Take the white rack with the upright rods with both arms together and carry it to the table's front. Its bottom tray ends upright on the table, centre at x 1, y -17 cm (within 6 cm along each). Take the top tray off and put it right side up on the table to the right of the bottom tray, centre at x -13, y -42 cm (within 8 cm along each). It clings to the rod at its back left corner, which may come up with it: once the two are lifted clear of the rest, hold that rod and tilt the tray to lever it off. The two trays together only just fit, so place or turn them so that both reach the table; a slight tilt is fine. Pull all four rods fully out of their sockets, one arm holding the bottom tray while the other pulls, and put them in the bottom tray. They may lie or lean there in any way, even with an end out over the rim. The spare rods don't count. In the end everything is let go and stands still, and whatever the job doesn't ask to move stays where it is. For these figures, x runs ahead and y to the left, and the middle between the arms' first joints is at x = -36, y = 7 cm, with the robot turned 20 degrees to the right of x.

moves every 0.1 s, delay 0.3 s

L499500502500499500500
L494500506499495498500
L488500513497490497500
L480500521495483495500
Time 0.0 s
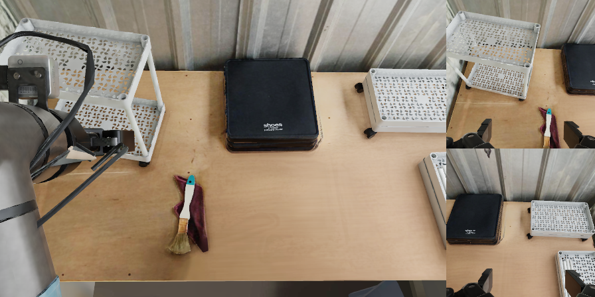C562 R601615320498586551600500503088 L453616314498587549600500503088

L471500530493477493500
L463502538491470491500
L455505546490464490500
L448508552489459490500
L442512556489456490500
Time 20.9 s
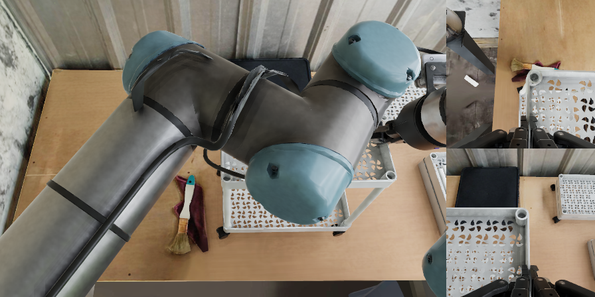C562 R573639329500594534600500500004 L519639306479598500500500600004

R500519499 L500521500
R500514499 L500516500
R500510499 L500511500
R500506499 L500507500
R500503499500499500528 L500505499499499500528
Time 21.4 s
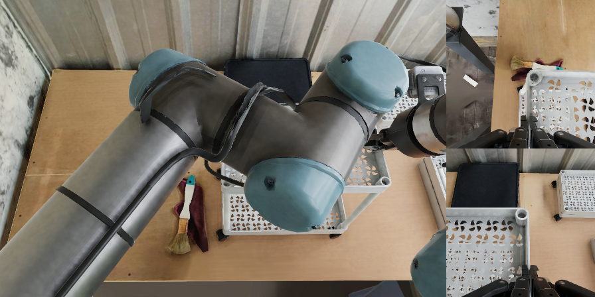C562 R574645329500594534600500500004 L519645306479598500500500600005

R500502499500499500528 L500503499499499500528
R500501499500499500528 L500502499499499500528
R500500499500500500528 L499501500500500500528
R500500499500500500519 L499500500500500500517
R500500499500500500505
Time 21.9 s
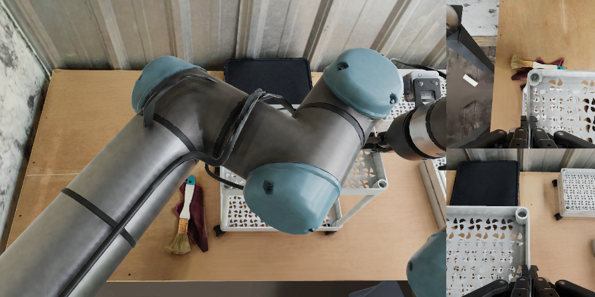C562 R574646329500594534600500501008 L519647306479598500499500600010

hold
L499498500
L499498500
L499498500
L499498500
L499498500
hold
R500495500 L500493500
R500489500 L500487500
R500483501 L500481500
R499477501 L501477501
R499475501 L501476501
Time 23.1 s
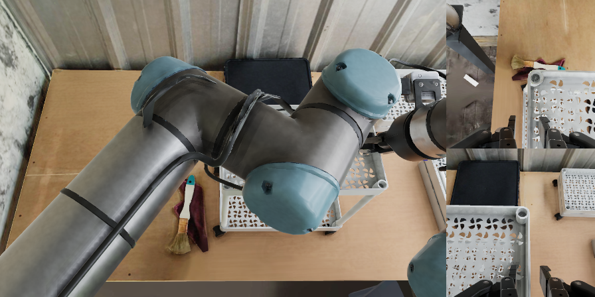C562 R574646328500594534600500501032 L519647306479598500499500600032

R500474501 L501475501
R500480501 L501481501
R500486501 L501487500
R500491501 L500493500
R500495501 L501497500
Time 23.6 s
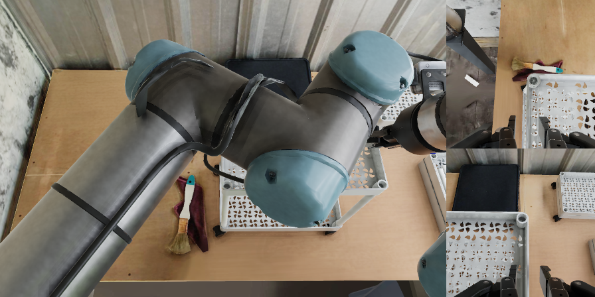C562 R574640328500594534600500501032 L519641306479598500499500600032

R500497501 L501499501
hold
hold
hold
hold
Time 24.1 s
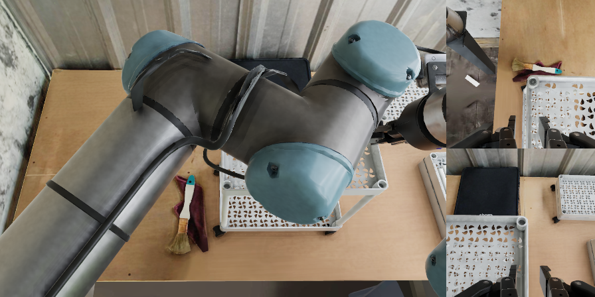C562 R574637328500594534600500501032 L519638305479598500499500600032

R496501502498495498508 L495500503501506498500
R493501505497489497508 L490501506502511497500
R490501507495485495508 L485501508502516495500
R488501508494482494508 L481501508503519494500
R487500509494480494500 L480501509503521494500
R487500509494479494500 L479501509503521493500
R487500509494479494500 L479501509503522493500
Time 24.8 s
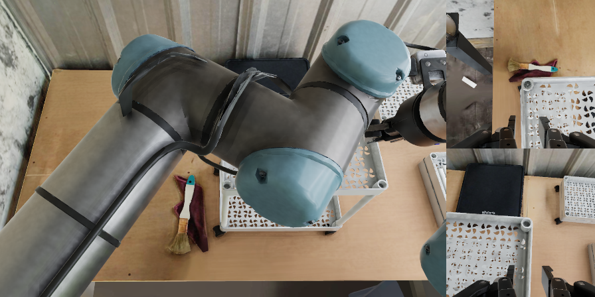C562 R572638330499595532600498508038 L517638307482598502507499600032

R487500510494478494500 L479501509503522493500
R487500510494479493500 L479501509503522493500
R487500510493479493500 L479501509503522493500
R487501510493479493500 L479501509503522493500
R487501509493479493500 L479501509504522493500
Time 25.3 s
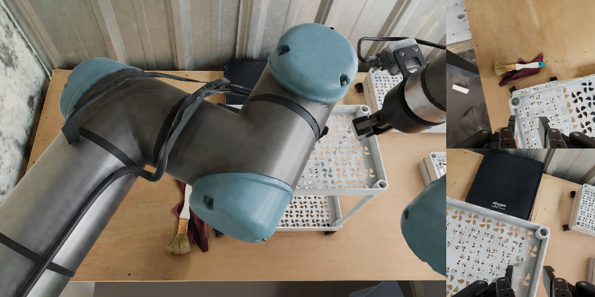C562 R568638333499597526595493530040 L511638310490599508528495596032

R487501509493479494500 L479501509504522493500
R486500510493478494500 L479501509504523493500
R486500509494479494500 L479501509504522493500
R486500510494478493500 L479501509503523493500
R486500510494478493500 L479501509503523493500
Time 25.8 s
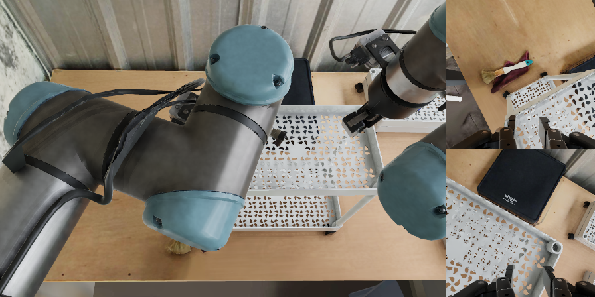C562 R564638336501598519586489550040 L504638313500599513549489586032

R486500509494479493500 L479501509503522493500
R487500510493479493500 L479501509503522493500
R487500510493478493500 L479501509504522493500
R487500510493479493500 L479501509504522493500
R487500510494478493500 L479501509504522493500
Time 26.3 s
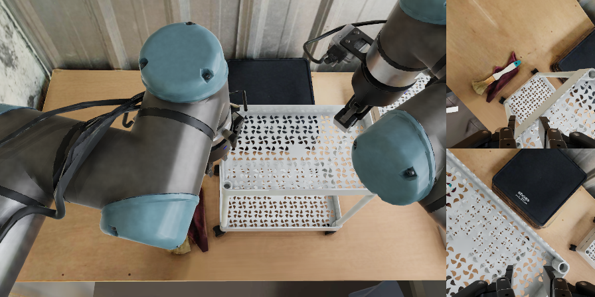C562 R560638339505599513571488569040 L498639316510598515567482572032

R486500510494478493500 L479500509504522493500
R487500509494479494500 L480500509503522493500
R487500509494479494500 L480501508503522493500
R487500509494480494500 L480501508503521493500
R488500509494481494500 L481501508503520494500
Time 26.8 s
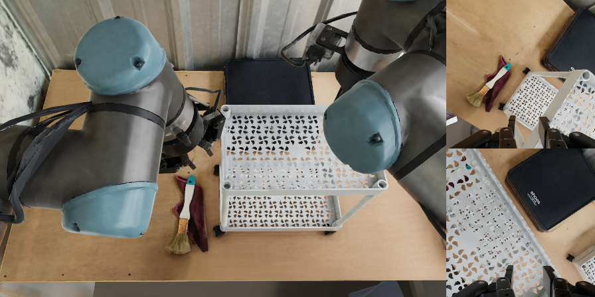C562 R556638342509599508553489584040 L492639319521597515580474554032

R490500507495483495500 L484501506503517495500
R491500507495485495500 L486501506502516495500
R491500506496486495500 L487501505502514495500
R492500506496487496500 L488500505502513495500
R492500505496488496500 L488500505502513496500
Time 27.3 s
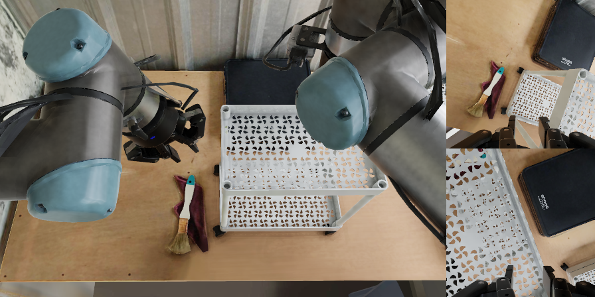C562 R553638345514599504534492593040 L486639322530595512588467535032

R493500505497489496500 L489500505502512496500
R494500504497490497500 L491500504502510497500
R494500504497491497500 L492500504501509497500
R495500504498492497500 L493500503501508497500
R495500503498492498500 L493500503501507497500
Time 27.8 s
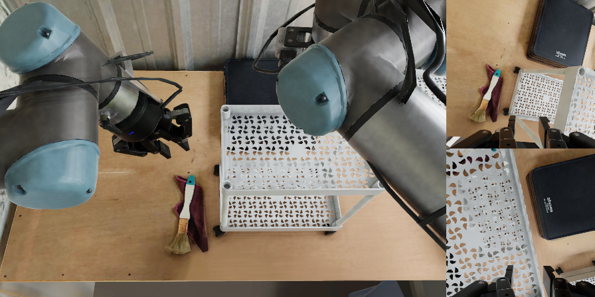C562 R551638346518598502521494597040 L482639323536593510590463522032

R496500503498493498500 L494500503501507498500
R496500503498493498500 L494500503501506498500
R496500502498494498500 L495500503501506498500
R497500502499495498500 L495500502501505498500
R497500502499496498500 L496500502501505498500
